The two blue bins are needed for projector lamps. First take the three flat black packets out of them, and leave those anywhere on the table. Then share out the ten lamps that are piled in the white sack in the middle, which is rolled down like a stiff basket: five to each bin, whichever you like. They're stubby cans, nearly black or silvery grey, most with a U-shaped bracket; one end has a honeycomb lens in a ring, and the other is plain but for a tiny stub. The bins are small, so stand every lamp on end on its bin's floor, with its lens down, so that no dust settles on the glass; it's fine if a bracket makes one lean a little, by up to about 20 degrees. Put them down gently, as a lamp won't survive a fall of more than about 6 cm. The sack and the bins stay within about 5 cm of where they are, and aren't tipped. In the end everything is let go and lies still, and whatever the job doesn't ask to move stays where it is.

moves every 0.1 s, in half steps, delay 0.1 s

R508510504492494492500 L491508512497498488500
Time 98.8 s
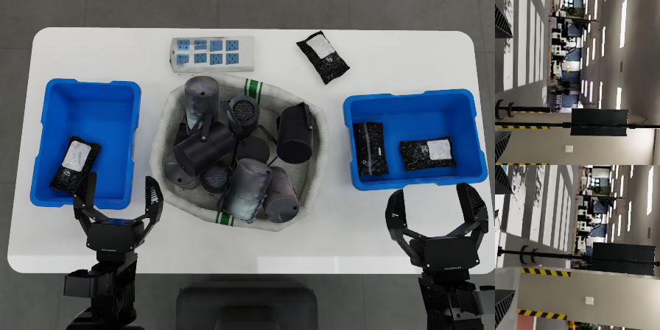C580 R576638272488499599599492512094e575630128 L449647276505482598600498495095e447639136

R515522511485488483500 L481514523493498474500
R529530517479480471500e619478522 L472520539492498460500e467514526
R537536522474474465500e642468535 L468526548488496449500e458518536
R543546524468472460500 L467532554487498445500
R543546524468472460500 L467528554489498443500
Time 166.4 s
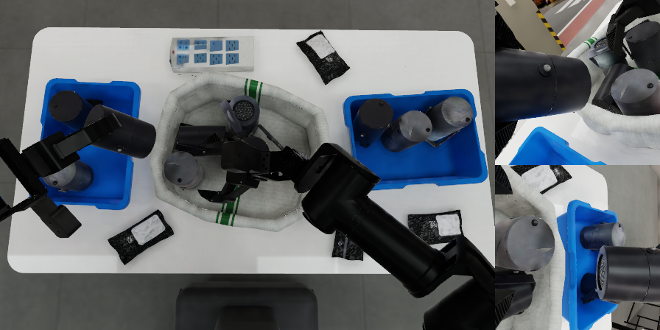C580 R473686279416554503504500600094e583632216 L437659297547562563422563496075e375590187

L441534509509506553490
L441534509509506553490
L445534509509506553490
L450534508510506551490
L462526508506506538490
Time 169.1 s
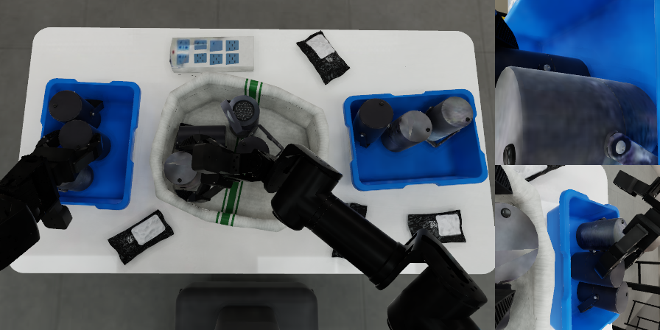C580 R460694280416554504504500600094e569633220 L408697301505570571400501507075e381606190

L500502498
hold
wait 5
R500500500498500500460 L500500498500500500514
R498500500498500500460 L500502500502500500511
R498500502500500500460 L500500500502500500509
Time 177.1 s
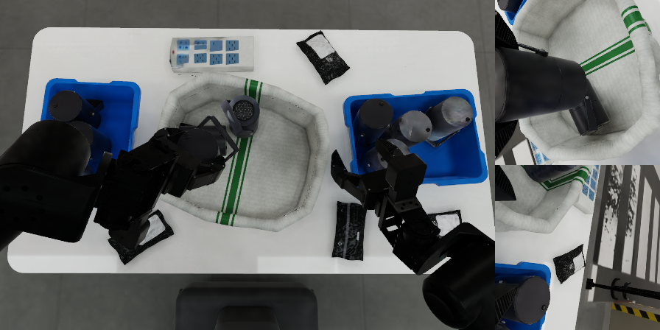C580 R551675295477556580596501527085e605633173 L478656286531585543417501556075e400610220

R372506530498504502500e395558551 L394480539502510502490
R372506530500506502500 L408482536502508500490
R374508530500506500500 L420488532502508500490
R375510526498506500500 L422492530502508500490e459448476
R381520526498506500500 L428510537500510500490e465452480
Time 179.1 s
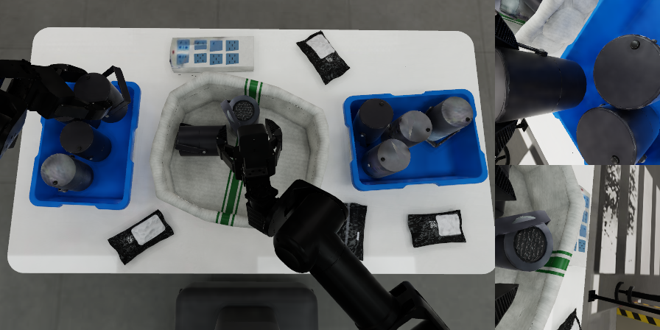C580 R501685307484557581598502518085e569644198 L426675318540585536433500574075e392599218

hold
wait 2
R498518510500498500509 L494522504
R495536522502496500509 L490544508502498498490
R495550528502496498507 L486570499
R491552530502496498500e492488534 L482582495
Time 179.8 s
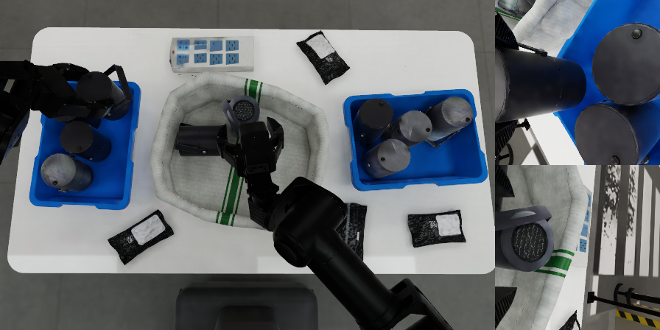C580 R501690310483556581598501519092e569643200 L426679320541583537433500574075e393600219

R493536526e496486536 L486566493
R495522524 L488550493
R495514522 L492534496
R491512518 L494532494
R493510516e497488526 L494530496
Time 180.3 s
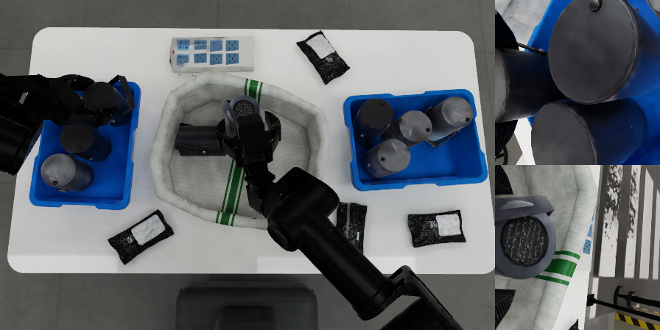C580 R499698317483555582598500520094e566641207 L423692320540583538432500573075e397606220

R493510516e499486528 L494530496
R499506512 L494520496
R498502502 L496512496
R496500498 L498506496
R496500500 L498506496
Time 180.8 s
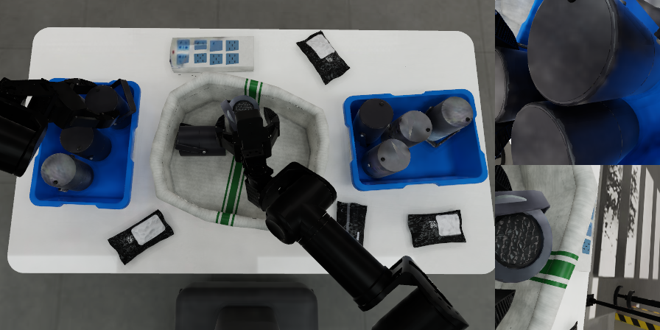C580 R499699319483555582598500521094e565639210 L422696319540584537432500574075e399607220

R496498500 L498504498
R496498500 L498504498
R496498500 L498504498
L498504498
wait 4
R500500500500500500460 L500500500500500500514
R500502500500500500460 L502500500500500500511
R500500500500500500460 L500500500500500500509
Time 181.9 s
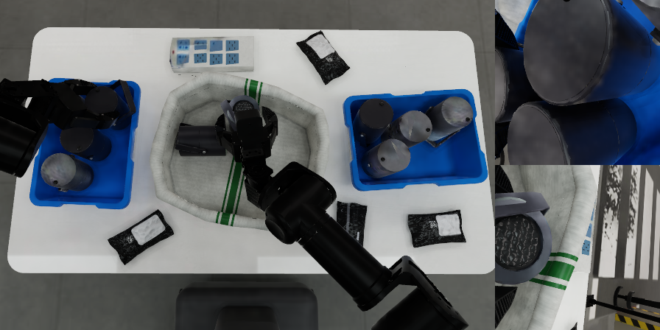C580 R499699319483555582598500521083e566639210 L422696319540584537432500574078e399607220

R500500500500500500460
R502484500500500500460e519490515 L498488498
R502466500500500500460e527488517 L494476494
R500432506 L490460494
R498408506 L490450494
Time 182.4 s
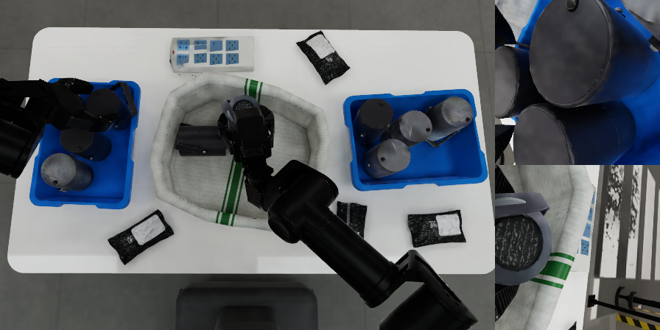C580 R498694317483557580598500521076e569638212 L421692317540584536432501574085e396605218

R492402504493504522490 L519434487504506490500
R488408501484508539490 L541424482509512482500
R488428499480512547490 L561428477511516477500
R490446498478512549490 L573436474511518473500
R488454495478512549490e510500494 L575440472509518470500
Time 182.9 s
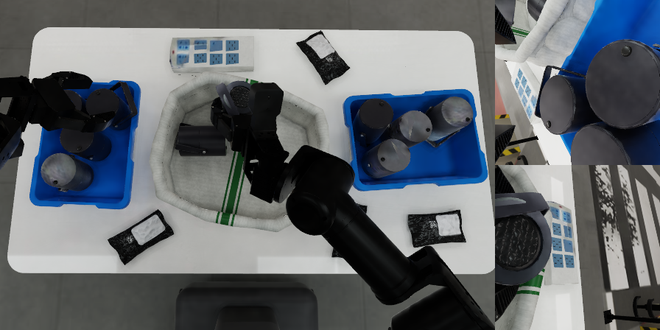C580 R495676317470561574595530514076e573637212 L431676314555575537439504579085e389601212

R486452495478512549490e510500496 L573440472509516470500
R490452498478512547490 L573440474511516471500
R490450498476514549490 L575440474511518473500
R484452495475512551490 L573442472509518472500
R486452495475512551490e504504492 L573440474509518470500
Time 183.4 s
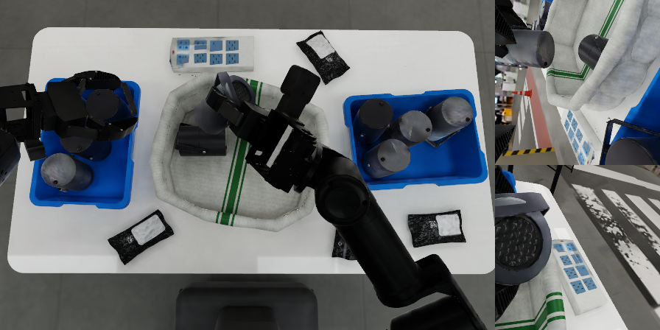C580 R489664313447557563568572491076e572639209 L453658307580551532457511590085e386602207

R488454497476512549490e510502494 L567444475509516472500
R488454495478512547490 L565448477509514474500
R486454495478512549490 L553460481507512480500
R484456493476510549490e497506486 L541470484505508486500
R490464498482510537490e510500494 L520482491502504492500
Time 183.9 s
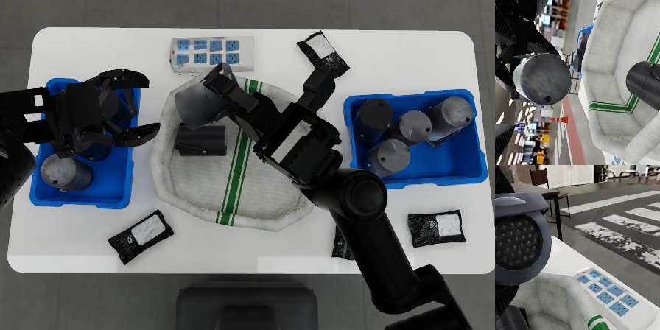C580 R485653312431545557532589469076e571641206 L467647302591533526469512594085e387604207

R494474498489506525490 L508494496
R494486496493502514490
R502496500
R502496502
R502496502
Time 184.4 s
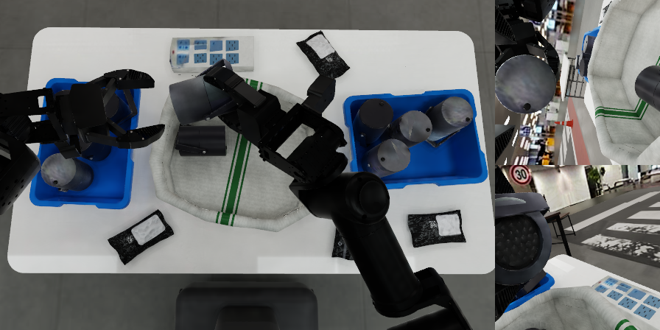C580 R484649311427538556517590460076e571641205 L469645301592530525470512595085e387605207

R502496502
R500496502
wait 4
L516510503500504496508
L532520508500506492508
L534522510500504496507
L528518507
L524510507
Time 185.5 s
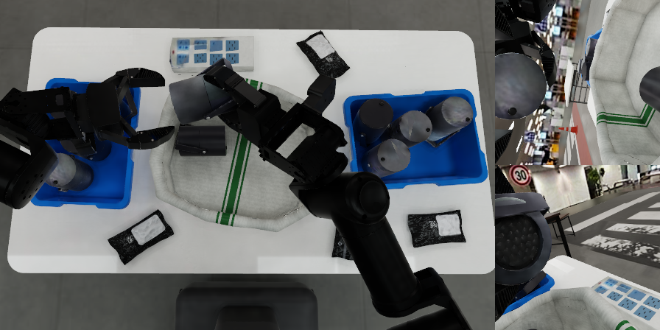C580 R484649311427538557516590460076e571641205 L475648302594527522474512596093e391609210

L522508507
L520508507
L520508507
L512506505
L502504502
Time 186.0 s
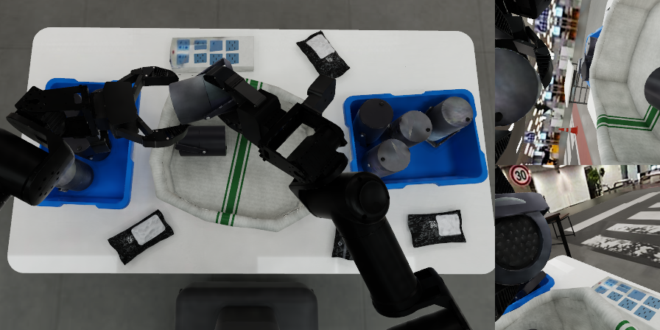C580 R484649311427538557516590460076e571641205 L480650303594527522474512596094e394610212

L498502502
hold
hold
L500502500500500500460
L500502500500500500460
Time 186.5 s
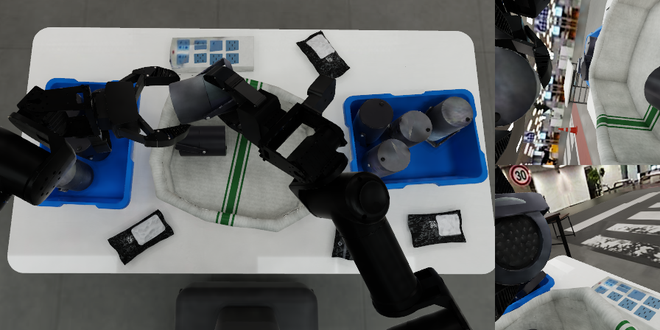C580 R484649311427538557516590460076e571641205 L481650304594527522474512596090e394611212

L500500500500500500460
L502500498500500500460
L502500498500500500460
L502500498500500500460
R500500500500500500519
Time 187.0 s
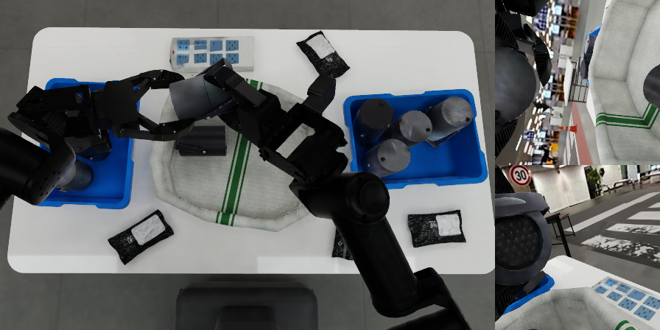C580 R484649311427538557516590460076e572641205 L480650304594527523473512596076e394611212

R500500500500500500519
R500500500500500500517e525490511
R502504498500500500509e533488514
R502508496 L500498502
R500506496
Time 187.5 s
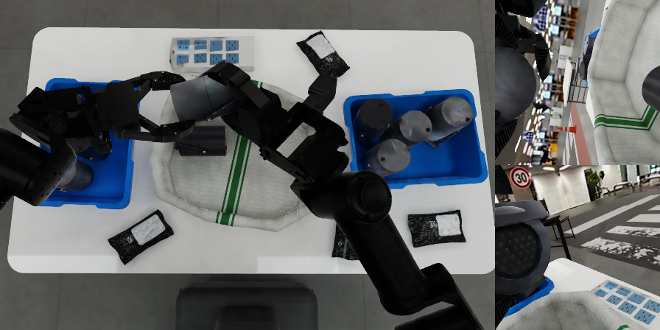C580 R484648311427537557516591461094e575640206 L481650304594527522474512596076e394610212

R502504500 L482498497
Re529486515 L464500492
R508498494e539486512 L455504488486488499490
R517492487 L455508484474478501490
R523488479 L461510478468472502490
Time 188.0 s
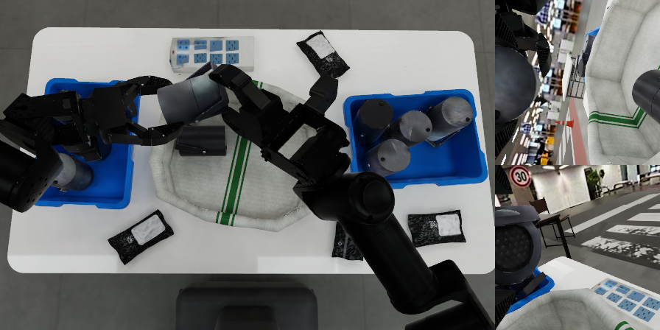C580 R485647310426537557516591462094e579639206 L472652301591530527465522591076e389607207

R531490477 L465510478462466502490
R533508478486504499500 L465510474458464502490
R531530473476508497500 L465512474458462502490
R515552481468510496500 L465512474458462502490
R503570488462510498500e492500508 L463510474456464502490
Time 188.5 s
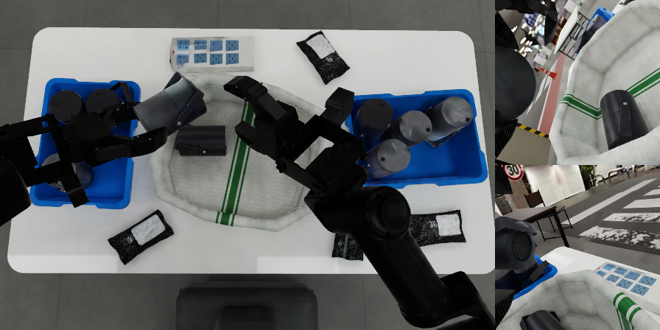C580 R492651305429545554517585450094e582640203 L463656296579544542439549563076e382601199

R496574494462510498500e485496517 L461506476456464502490
R496576494462510494500 L461500478458462502490
R494576492462510496500 L463498478458462502490
R494576492462510496500 L463498476458462502490
R498578494460510496500 L461498478458462504490
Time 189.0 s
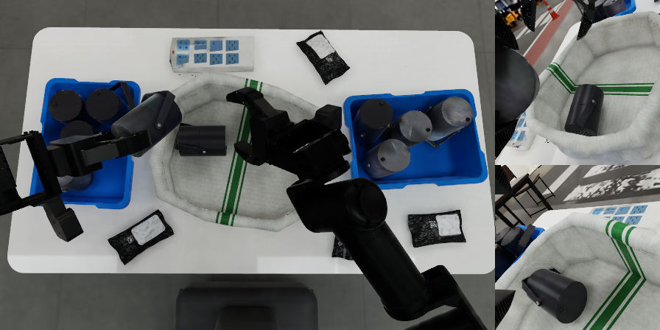C580 R491670302436565541513562423094e576640206 L453658290562564545424564513076e378595195

R496576494460510496500e482484537 L461498478458462504490
R500578494462512494500e486480541 L463496478458462502490
R502576494462510492500 L463496478458462502490
R500570494464510494500 L463502478458462502490
R502564498468510494500 L463504478458462502490
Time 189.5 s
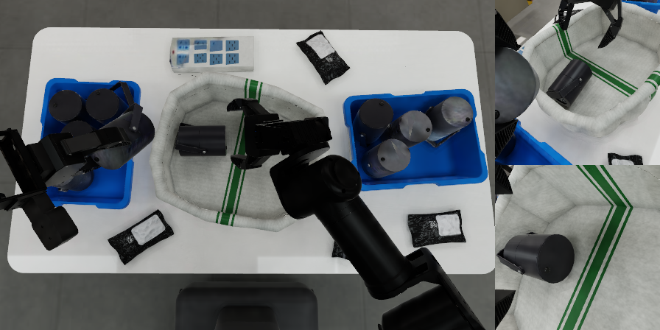C580 R490689300441578521507531405094e569637213 L443658283545583534428556459076e377591193

R504552498476508495500e488476537 L463516476456462502490
R506540500482506495500e498476534 L463526476456462502490
R512522505492504496500 L465534476456460502490
R512510505 L463536478458460502490
R508504500 L465534478458462502490
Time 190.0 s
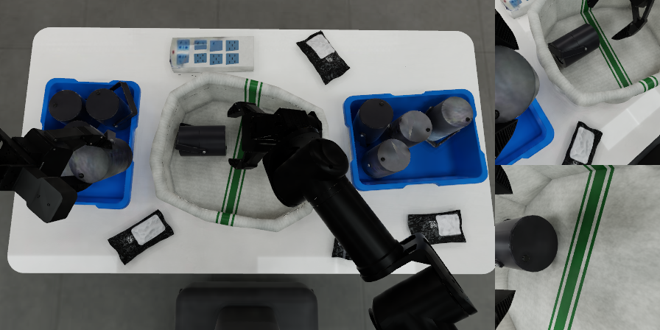C580 R489698299443582511504516401094e565633220 L432665276534593509453525415076e377593194

R508504502e519488515 L465532478458462502490e513530513
R508504502e521486517 L473526485468470500490e511528511
R514504505 L481520489476476501490
R504504500 L488510495486488501490
R504504500
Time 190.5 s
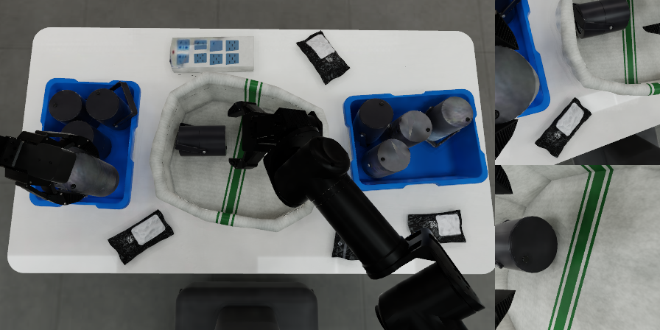C580 R490698300443582511503516401094e566632221 L426671271533594492475500403076e379597196

R504504500
hold
hold
hold
hold
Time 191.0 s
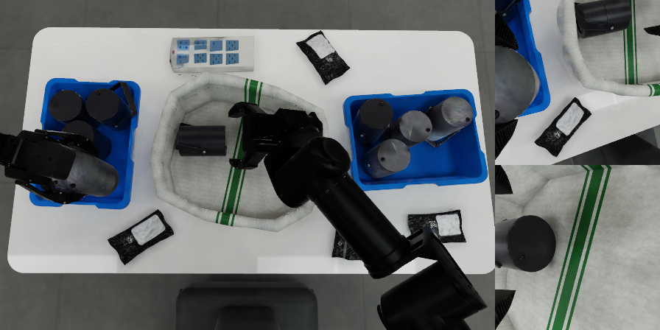C580 R490699300444582511503515401094e566632222 L426671272533594491475499403076e380598196

R486518499502500494500 L496526500502492500490
R474536499504500490500 L490552500504482500490
R464540494502500494500 L484580497500486502490
R472538499502500496500 L482596501
R482528501 L486580503
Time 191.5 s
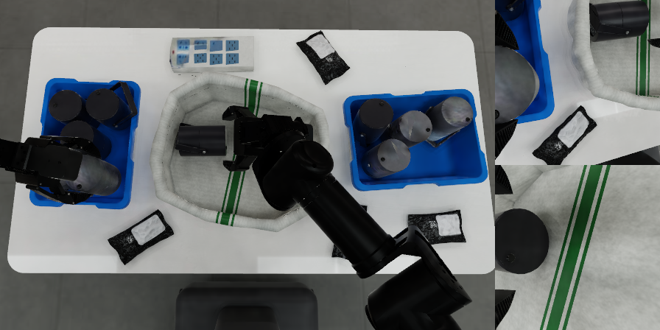C580 R486705300448584514503518402094e561631222 L424682273533594496483502401076e380600195

R484518501e485486515 L488558501
R486514503e487486515 L490538506
R490514504 L494532504
R490514500 L494528502
R488512499 L494526502
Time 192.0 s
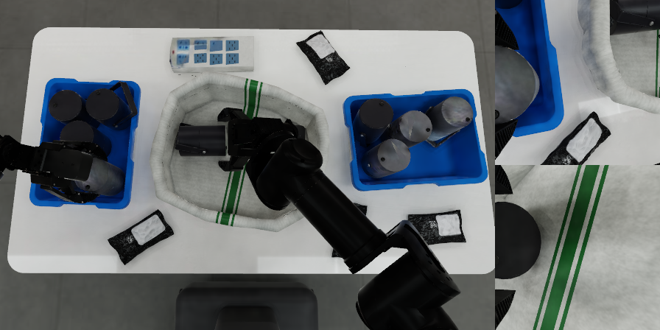C580 R483711300449585514503518402094e557629225 L422695274533594495483501401076e384606198

R492506500 L496516500
R494500500 L498508498
R494498500 L498504498
R494498500 L498504498
R494498498 L498504498
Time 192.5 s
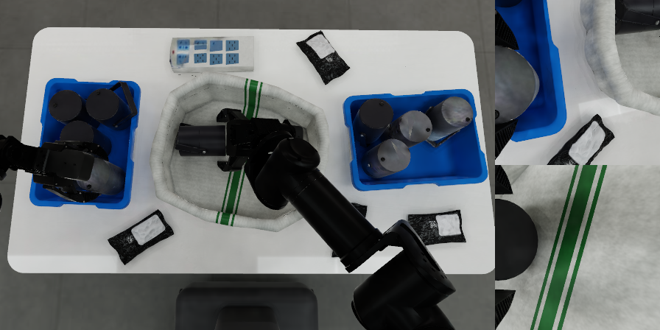C580 R482712301449585514503518402094e555628225 L421697274533594496483501401076e385607199

R494498498 L498504498
R496498498 L498504498
L500504498
hold
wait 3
R500502500500500500460 L498502498500498500514
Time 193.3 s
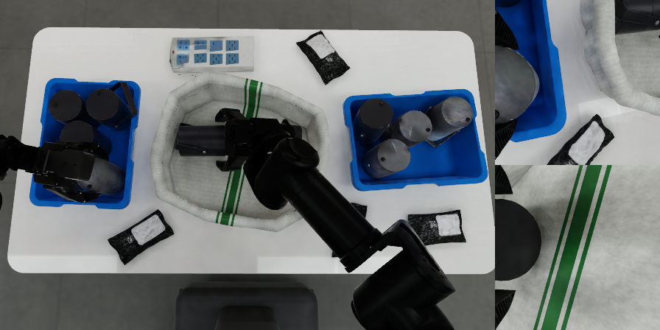C580 R482711301448584514503518402094e555628225 L422697274533594496483501401076e385607199

R500502500500500500460 L498502498500498500510
R500502500500500500460 L498502498500500500508
R500500500498500500460
R502488498500500500460 L498484502
R504476494500500500460 L498474502
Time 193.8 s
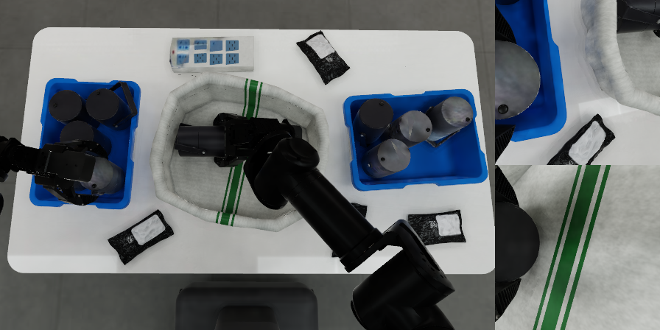C580 R482711300448585514503518402076e556629225 L421698274533594495484501401085e384607198

R510452492 L498464504
R514436493 L498456504
R543420482514488495490 L496440498
R570412469527476487490 L498426492
R592418460533468484490 L501424486
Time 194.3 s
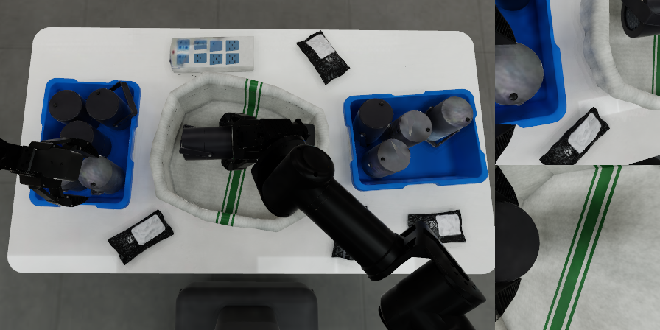C580 R490698296451586515509523403076e570630221 L420687272533594495484500401085e381602196

R596422455537462482490 L503430478
R604426455539462480490 L503444480
R603426451537462480490 L503458482
R604426459537462480490 L504478490
R608424467539462478490 L504492498
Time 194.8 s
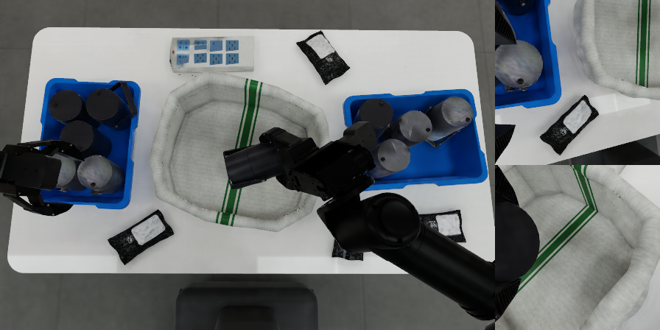C580 R519677284460587530549548427076e607620209 L419673268533594496484501401085e376593190

R611420483539464478490e605418439 L504498500
R610416495539462478490e593406438 L504498500
R614416504541464478490 L504498500
R616416504541464478490 L502498502
R616416500539464476490
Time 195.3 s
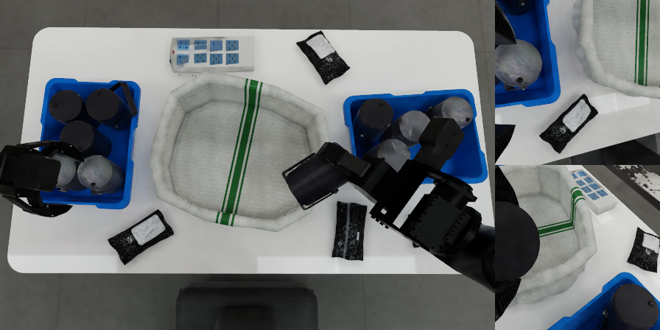C580 R548657281462580548578555470076e630593194 L420673268533594496484501401085e376592190

R618418502539464476490
R616426504541464476490
R620434504539464476490
R615492514537466476490
R615544530535468476490
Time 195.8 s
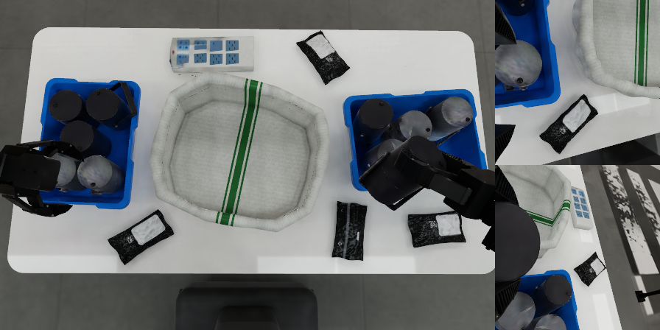C580 R577641283458566563590538520076e637565179 L420673268533594496484501401085e376592190

R613576530531468477490
R614580536535468480490
R612582536535470480490
R613584534533472480490
R589564528525478483490
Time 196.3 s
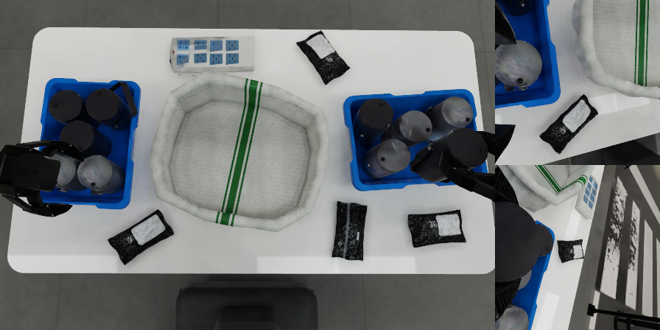C580 R603661291448554567582509556076e637573181 L420673268533594496484501401085e376592190

R571546523519486487490
R537516516510494494490
R518504507
R502494504
R502494504
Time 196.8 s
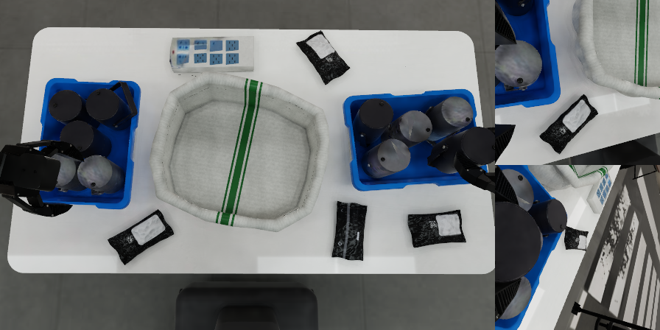C580 R611667293447552567579501562076e636584185 L420673268533594496484501401085e376592190

R502494504
R502494504
R502494504
R502496502
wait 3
R502526504502500500490
R504552508
R496584504502500500490
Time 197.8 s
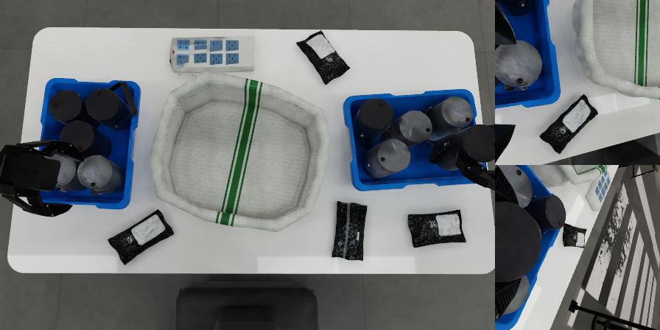C580 R612670295447550568579500562076e634589186 L420673268533594496484501401085e376592190

R496602502
R496590498
R498564498
R500540500
R496532498
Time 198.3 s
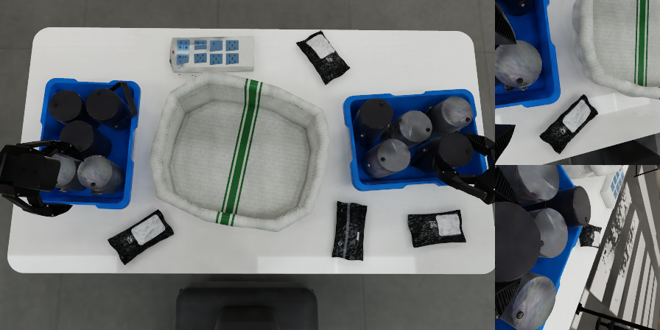C580 R611688296447550569579499561076e629603191 L420673268533594496484501401085e376592190

R496528500
R496528500
R496518500
R498508498
hold
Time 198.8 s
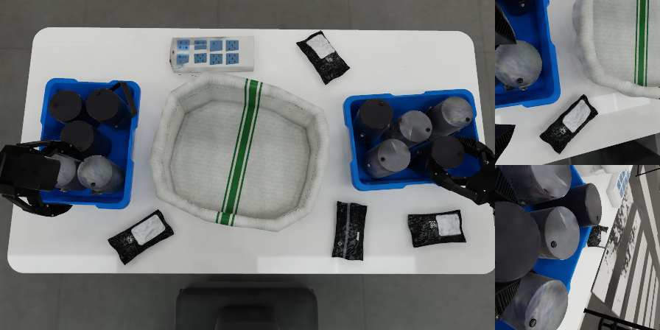C580 R611693296447550569579499561076e626608192 L420673268533594496484501401085e376592190

R496504498
R496504498
R496504498
R496502498
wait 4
R500502500498500500514
R500502500498500500511
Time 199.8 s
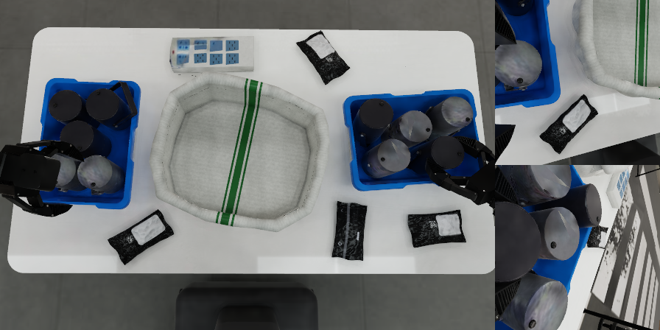C580 R610693296447550569579499562076e626608192 L420673268533594496484501401085e376592190

R500502500500500500509
hold
R511494489
R517484479
R528470461
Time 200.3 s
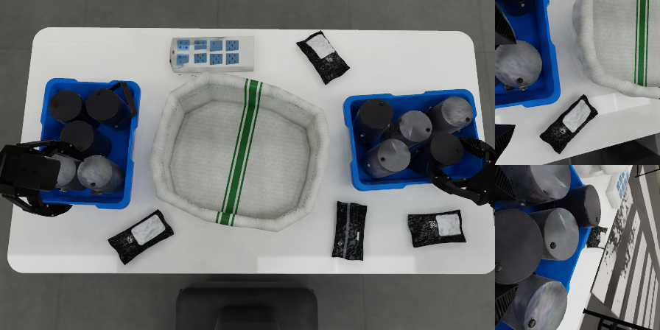C580 R612691294447550569579499562086e628604190 L420673268533594496484501401085e376592190

R532460450
R523434445
R509414446
R498422458
R494444466
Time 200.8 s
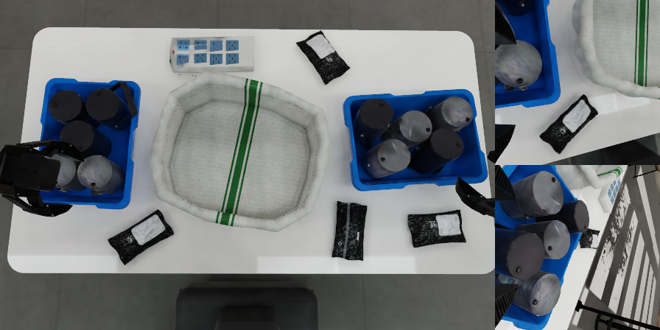C580 R617674282447550569579498561086e635588183 L420673268533594496484501401085e376592190

R495474480
R498494494
hold
hold
hold
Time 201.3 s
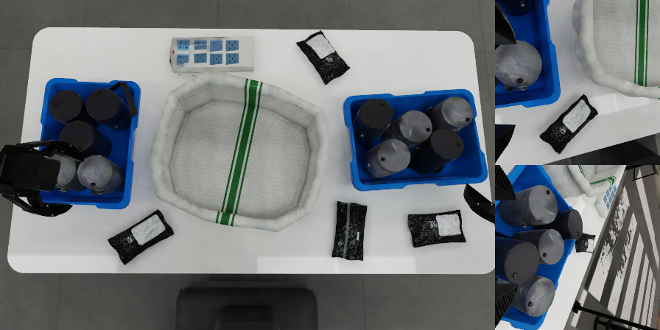C580 R617670280447550569579499562086e637581181 L420673268533594496484501401085e376592190

hold
hold
hold
hold
hold
